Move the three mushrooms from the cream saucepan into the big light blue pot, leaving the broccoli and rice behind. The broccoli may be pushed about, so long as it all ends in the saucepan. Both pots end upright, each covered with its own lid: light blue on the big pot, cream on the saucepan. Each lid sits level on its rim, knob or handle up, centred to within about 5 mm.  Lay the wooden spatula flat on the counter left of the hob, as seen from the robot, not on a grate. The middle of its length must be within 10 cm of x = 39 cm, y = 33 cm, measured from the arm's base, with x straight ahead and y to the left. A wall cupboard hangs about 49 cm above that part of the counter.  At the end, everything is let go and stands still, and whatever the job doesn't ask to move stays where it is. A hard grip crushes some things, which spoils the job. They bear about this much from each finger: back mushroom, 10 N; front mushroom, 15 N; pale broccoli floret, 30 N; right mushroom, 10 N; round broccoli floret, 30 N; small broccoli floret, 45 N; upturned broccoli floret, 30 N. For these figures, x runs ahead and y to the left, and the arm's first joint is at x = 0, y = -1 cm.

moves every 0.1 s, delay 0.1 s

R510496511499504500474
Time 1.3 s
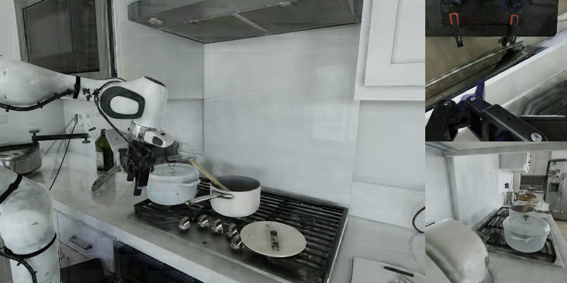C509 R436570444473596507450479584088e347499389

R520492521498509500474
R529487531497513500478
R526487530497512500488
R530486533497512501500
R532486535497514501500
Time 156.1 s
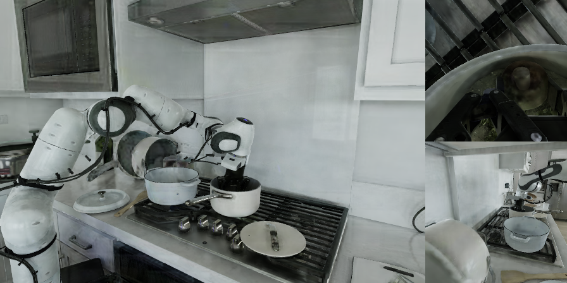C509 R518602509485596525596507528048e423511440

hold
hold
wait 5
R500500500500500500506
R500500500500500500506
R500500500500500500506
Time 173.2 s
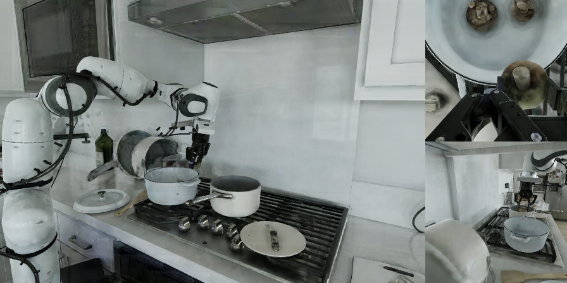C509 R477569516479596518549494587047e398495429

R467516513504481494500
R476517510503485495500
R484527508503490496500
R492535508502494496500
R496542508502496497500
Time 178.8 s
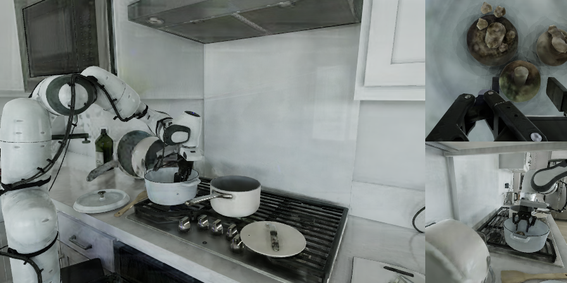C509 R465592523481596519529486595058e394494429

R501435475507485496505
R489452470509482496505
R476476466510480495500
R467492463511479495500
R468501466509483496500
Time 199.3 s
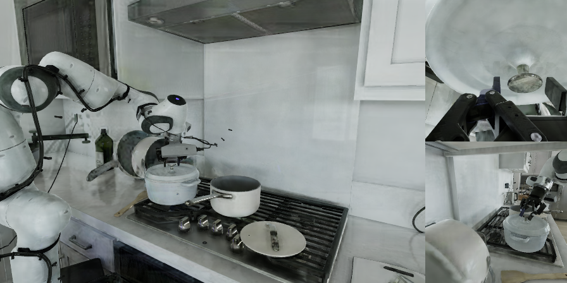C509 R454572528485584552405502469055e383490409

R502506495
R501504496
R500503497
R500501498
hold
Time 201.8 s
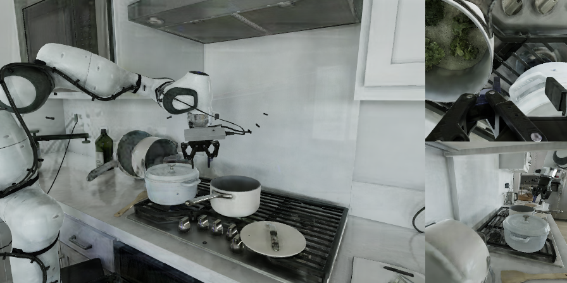C509 R491563484502598522401505487055e386491410

R530499481493503498500
R532499481495503499500
R534500480496502500500
R539501476496502500500
R532500482496500500500
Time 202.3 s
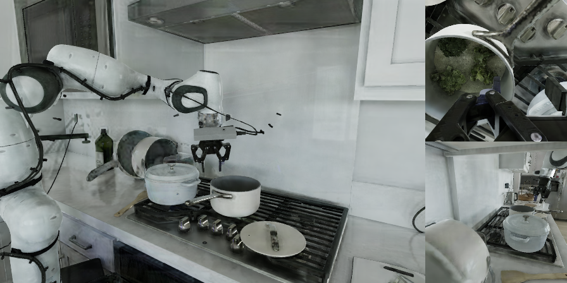C509 R502563473504599515400505494055e390491414

R534501483496499500500
R535502483497499500500
R540503480497499501500
R533502485
R535502486499499501500
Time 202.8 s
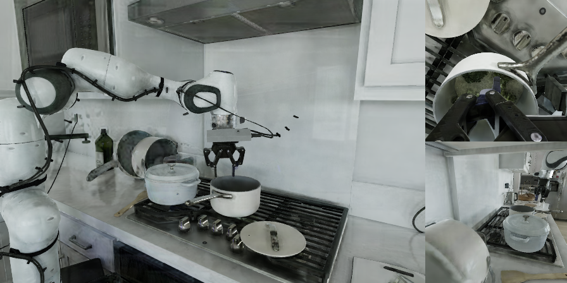C509 R514565463503600509400504497055e397493420

R537502487499499501500
R540503484499499501500
R534502489
R536504488500499501500
R538504487499499501500
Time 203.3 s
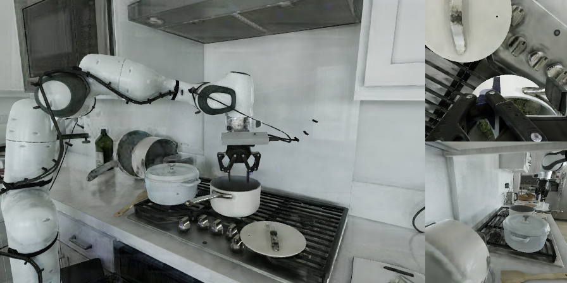C509 R524567454502600504400502500055e406497425

R542505484499499501500
R535503490
R535509490500498501500
R535514489500498501500
R536517488500498501500
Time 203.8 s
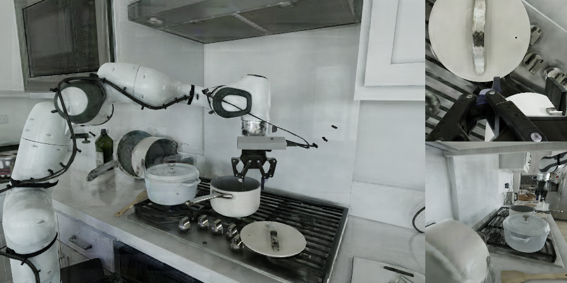C509 R535571446500600501400500503055e416503429

R531514492
R527515495
R523513498502498499500
R520512500502498499500
R518510501502497499500
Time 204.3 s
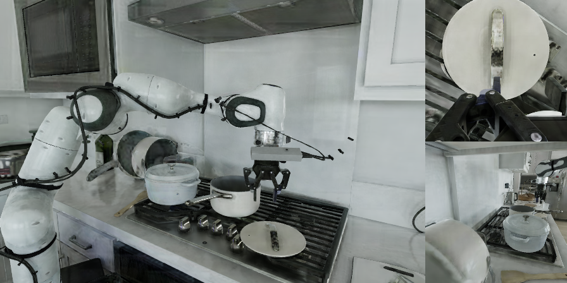C509 R543578439499600498400499506055e424508431

R517509502503497499500
R516507504503497499500
R515506504503497498500
R514505505503497498500
R514505505503496498500
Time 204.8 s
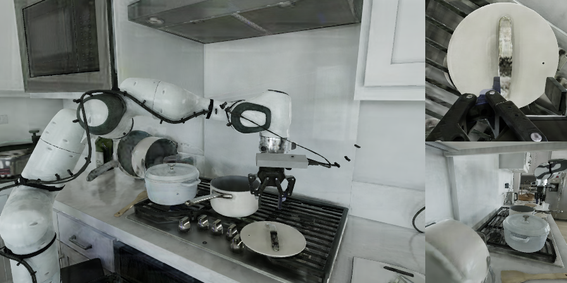C509 R545581437498600497400498506055e427511431

R514505505503496498500
R514503506504496498500
R512501508504497498500
R511500509504497498500
R509498510504497498500
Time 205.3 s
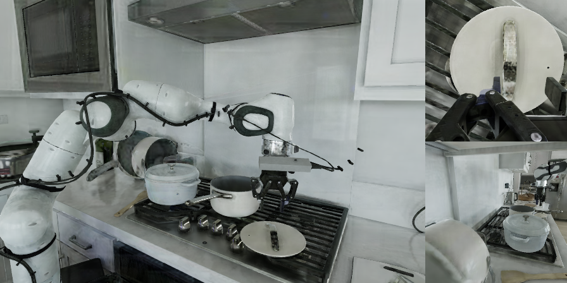C509 R547583436498600497400498506055e429513431

R508498510504496498500
R508498510504496498500
R507499508503497498500
R505500504
R504501502
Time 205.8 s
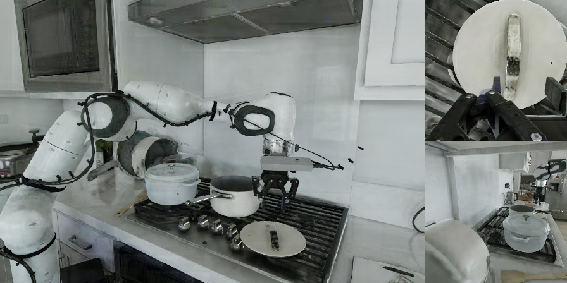C509 R548582438499600500400499504055e430513431

R503501501
hold
hold
hold
hold
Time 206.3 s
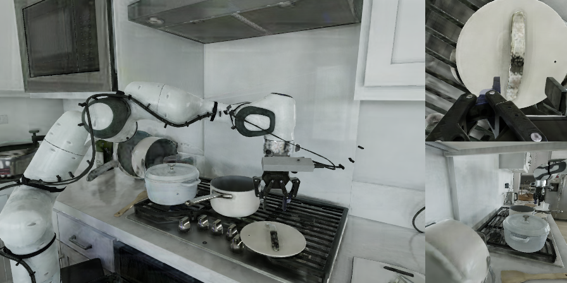C509 R549583438500600500400500503055e430514431

hold
R499514499
R498525499500502500500
R497530499
R496532499
R495528500
R494523500
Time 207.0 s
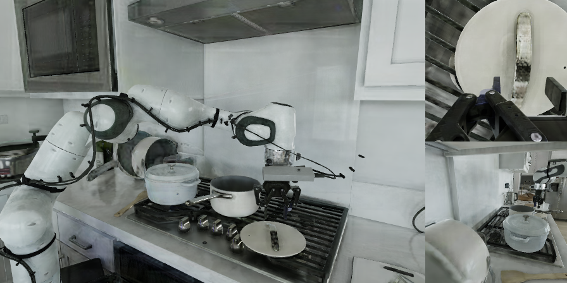C509 R550592438500600499400500504055e431514432

R494518500501502501500
R494515500
R494510501
R495509501
R495509501
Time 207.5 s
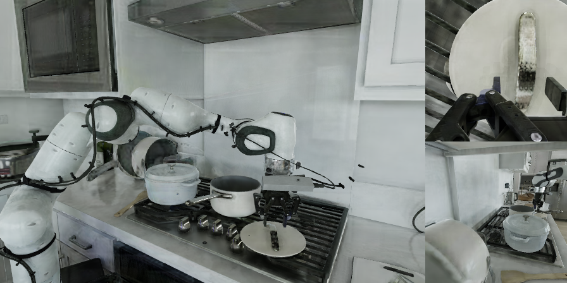C509 R550597438500600500400500505055e431515432

R495511501
R495512500
R495510500
R495507500
R495504501
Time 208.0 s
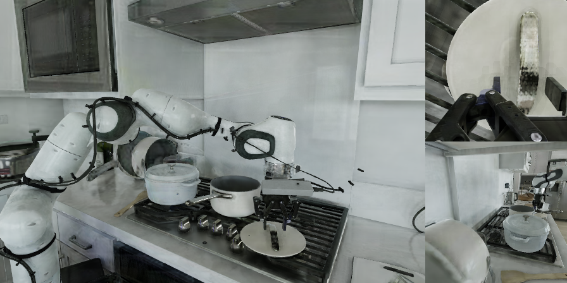C509 R550600438499600500400499505055e432515433

R495502501
R495501501
R495500501
R496499501
R496498501
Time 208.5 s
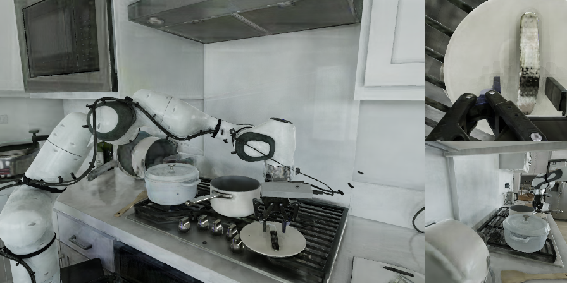C509 R549601438499600500400499505055e432515433

R497497501
R497497501500501500460
R498498501500501500460
R499499501499501500460
R500500500499501500460
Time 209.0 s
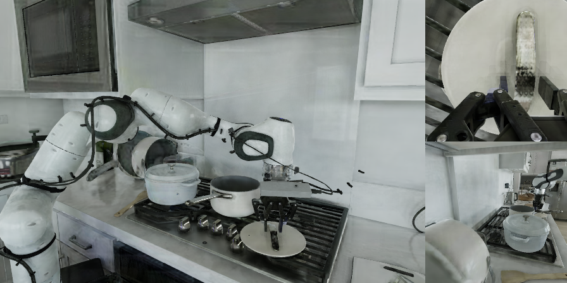C509 R549600438499600501400499505031e431515432

R500501500499501500469
R501501499499500500478
R501501498499500500478
R501501498499500500478
R501501498
R501501498
R501501498
R501501498
R501501498
hold
R501501498
R501501498
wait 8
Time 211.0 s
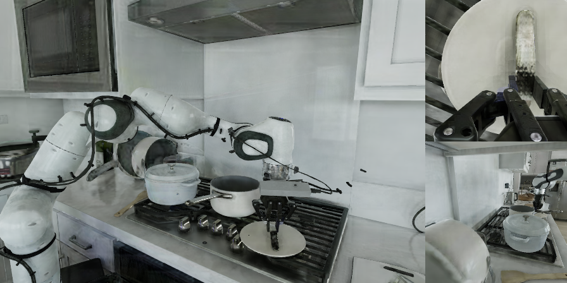C509 R549600438499600500400499506022e431514432

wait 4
R500477501
R500453501
R500429501
R500410503
R499424504
R495426508
R492429511
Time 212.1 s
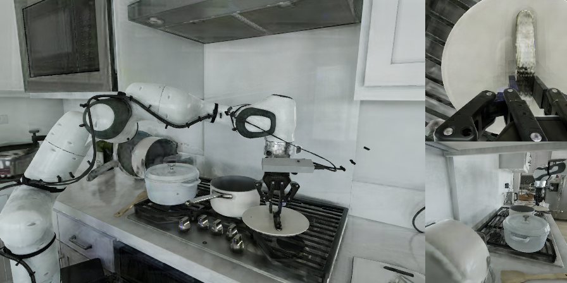C509 R550580437500600498400500506022e430514431

R486441523
R482451534501500500490
R480463537
R476473543500499500490
R473478545500499500490
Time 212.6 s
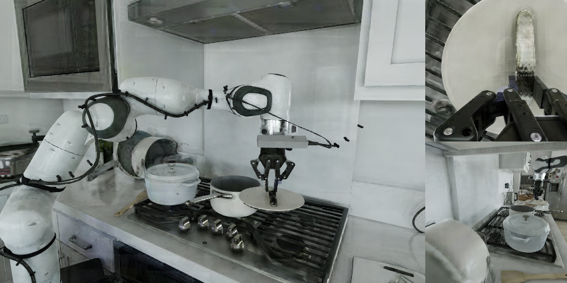C509 R546568447500600497400500506022e429513433

R470480547500500501490
R472481536
R470482536
R469482535502500501490
R466482539501499501490
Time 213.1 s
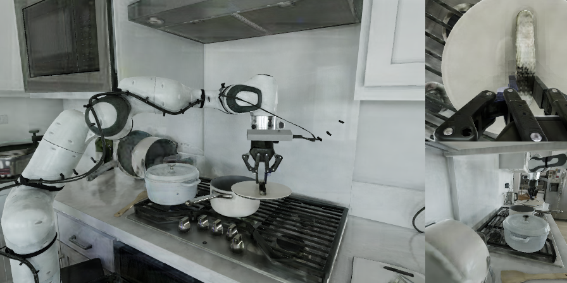C509 R541568462500600493400500507022e426512437

R469482533
R469482536
R468482537502500501490
R467482540
R470482533501500501490
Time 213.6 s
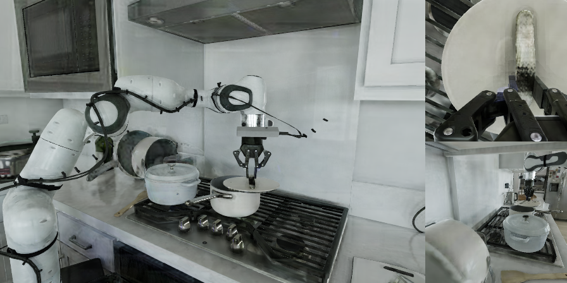C509 R534567476500600492400500506022e423511441

R470482532
R472483528
R473482526501500501490
R475482523
R477482520
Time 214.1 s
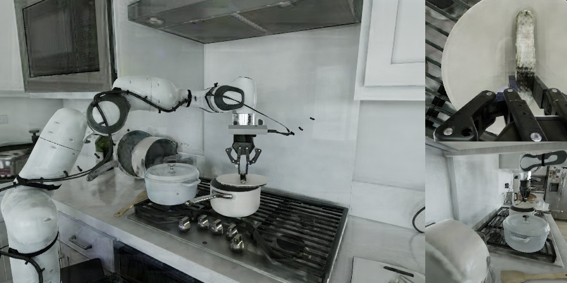C509 R528568487500600490400501507022e421511444

R480481515
R483484509
R485487505
R486490504
R486492504
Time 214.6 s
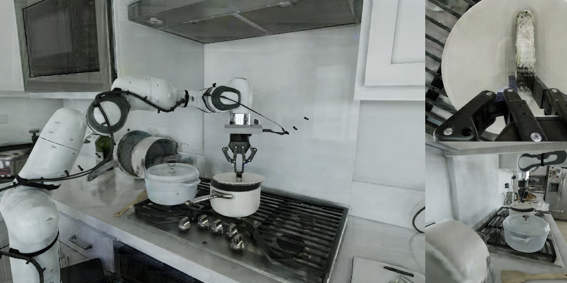C509 R526568491500599490400500507022e420511445

R486493505
R487493506
R489490506
R490487505
R490485504
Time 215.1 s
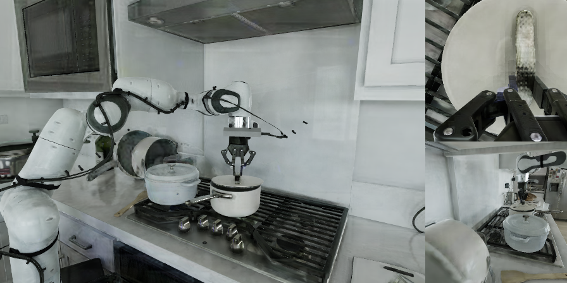C509 R525571492499599489400499507022e419511446

R491485503
R491485503
R491486502
R493489501
R496494500
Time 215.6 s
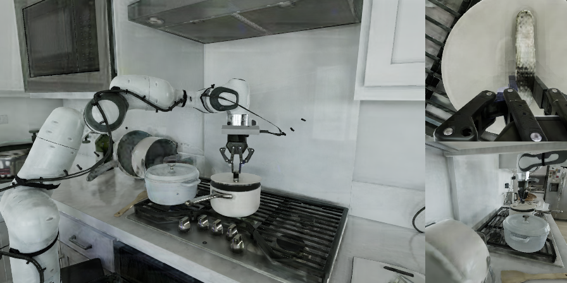C509 R523568493499600491400500506022e418509445

R499499499
R501503499
R502504500
R503503500
R503501501
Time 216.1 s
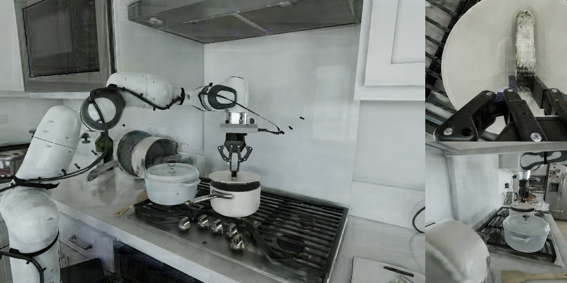C509 R522567492499600492400499506022e417508443

R503499501
R503499501
R503499501
R503499501
R503499501
R503499501
R502500501
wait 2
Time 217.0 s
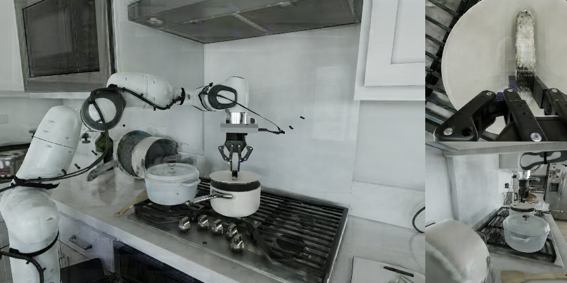C509 R523567493500600492400500506022e417508443

hold
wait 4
R498504499
R497508499
R497511500
R497513501
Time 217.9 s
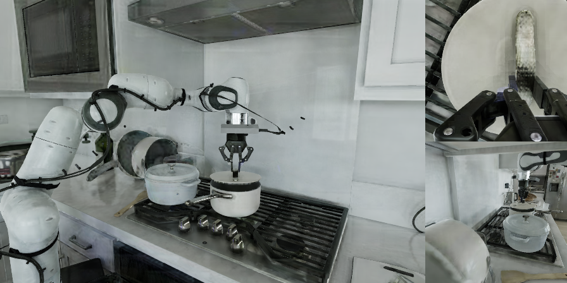C509 R523568493499600492400500506022e417509444

R497512503
R498510505
R499508506
R499508506
R500509504503500499490
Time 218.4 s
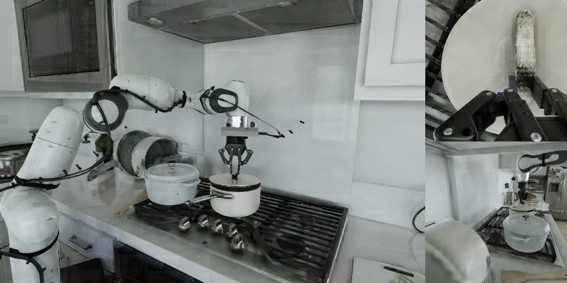C509 R522571494498600491400499506022e418509444

R500510503506500499490
R499511502508500499490
R497512501510499499490
R494509501509499500490
R494507501507498500490
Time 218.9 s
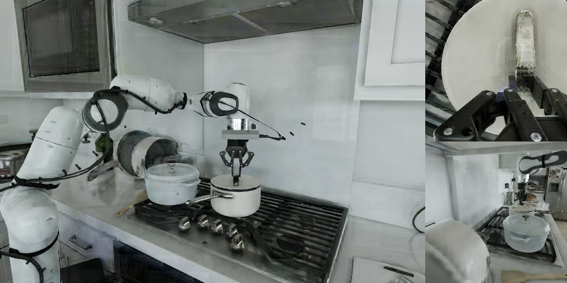C509 R524573494500600495400500508022e417509444

R494506502506498500490
R494505502505498500490
R494505502505498500490
R494505502505498501490
R494504502504498501490
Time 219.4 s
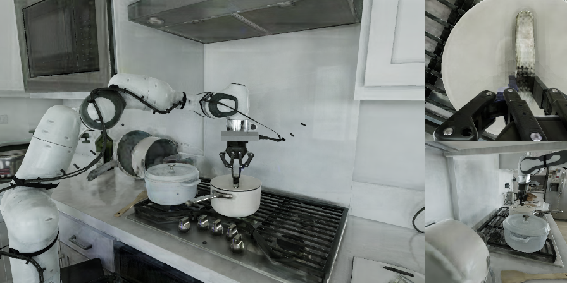C509 R524574494500600497400501507022e416507442

R494503502503498501490
R495503502
R496502502
R496503502
R497503502
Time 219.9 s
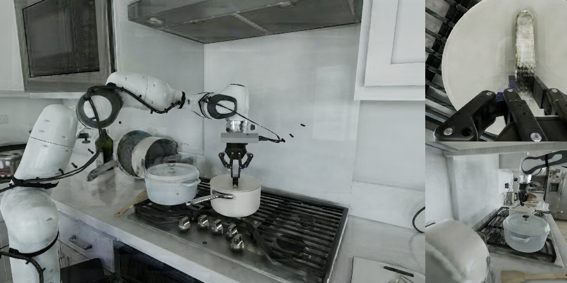C509 R523574494500600500400500506022e415506441

R497503502
R497502501
R498502501
R498502501
R498502500
R498502500
R498502500
R498502500
R498502500499501501533
R498502500499501501533
R498502500499501501533
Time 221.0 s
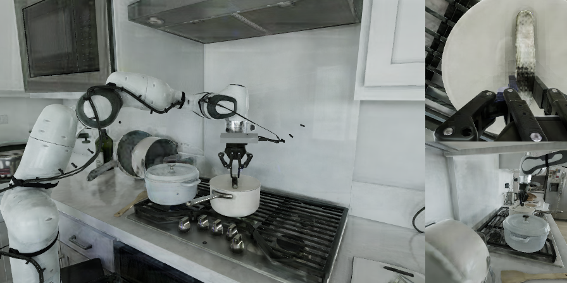C509 R522574495499600501400499505031e415506441

R503500497499501499524
R506498495499501499514
R507498494
R506498495
R506498496
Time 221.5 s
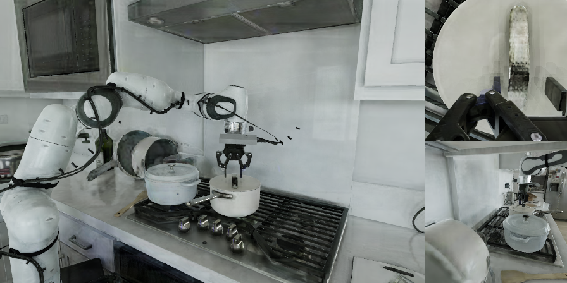C509 R521575495498600501400498505055e415506441

R505498497
R504498499
R503499500
R502499500
hold
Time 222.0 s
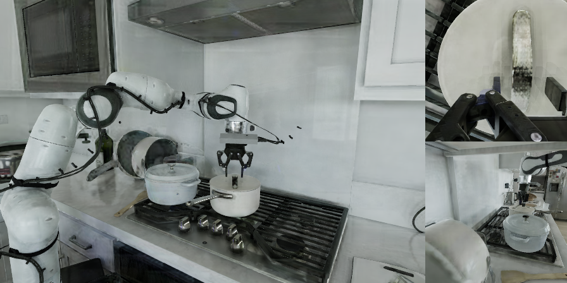C509 R522574495499600501400499506055e415506441

R499484498
R497467497
R484460489
R472459480
R467468478
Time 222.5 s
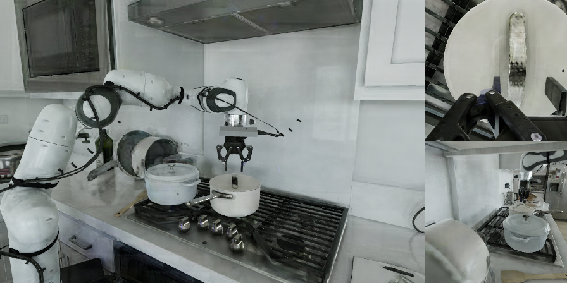C509 R521565493500600499400500506055e413504439

R466478480
R468488485
R471495489
R475499491
R478500493
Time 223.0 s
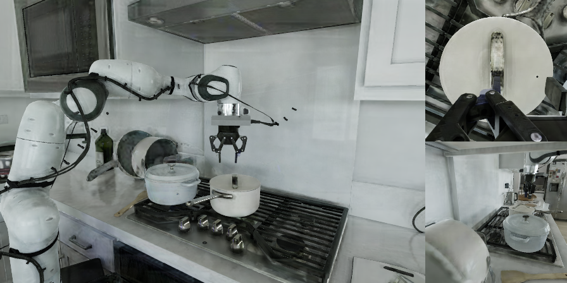C509 R514558487500600500400500506055e408500434

R479500493
R480499494
R480498494
R483498495
R485500497
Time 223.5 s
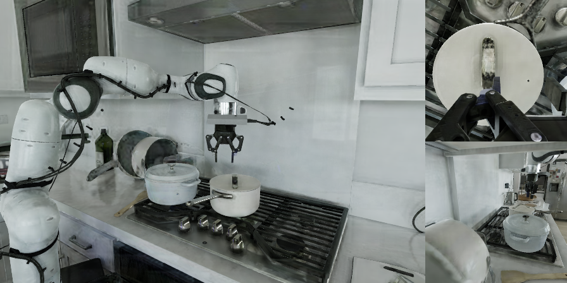C509 R511557485500600499400500506055e405498432

R487501498
R488502499
R489503499
R489502500
R491501500
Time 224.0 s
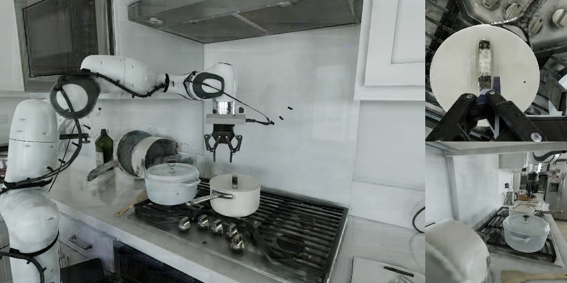C509 R509557485499600499400499506055e404497431

R494500500
hold
hold
R503501500
R503501501
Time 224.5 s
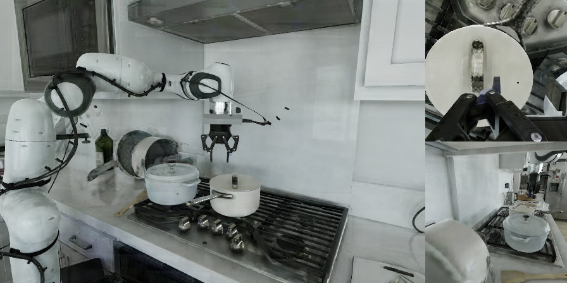C509 R507557485499600500400499506055e402496429

R503501501
R502501501
R502500501
R502500501
R502500501
R502500501
R502500501
R502500501
R502500501
R502500501
R502500501
R502499501
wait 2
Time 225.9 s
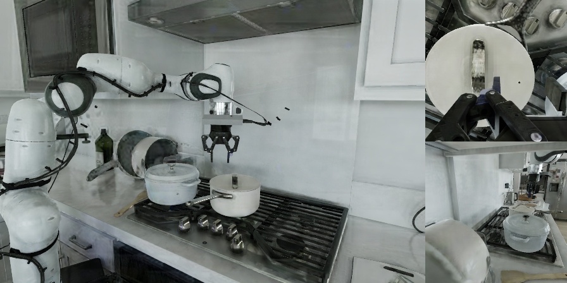C509 R508557485500600500400500506055e402496429

hold
hold
hold
hold
hold
